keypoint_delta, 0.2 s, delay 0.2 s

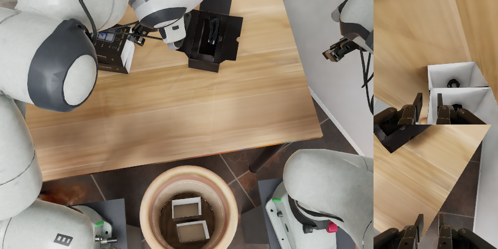R 373 797 462, -20 96 21, 75 1 67, 26. L -162 924 592, -55 83 11, -25 -3 -97, 26. Camera 1013, 0 95 31, 100 0 0

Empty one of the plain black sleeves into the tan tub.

R500500500498501498505500504 L500500500506501525493499476
